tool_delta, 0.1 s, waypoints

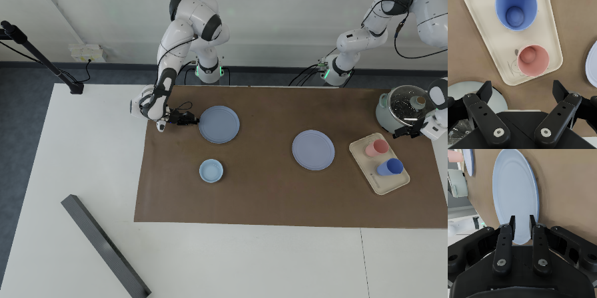R -151 1245 546, 83 55 3, -55 83 -4, 25. L 829 1092 402, -10 100 0, -99 -10 -5, 88. Camera 1300, 0 95 30, 100 0 0

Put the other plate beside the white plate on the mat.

R506527494497498501501 L500500500500500500500
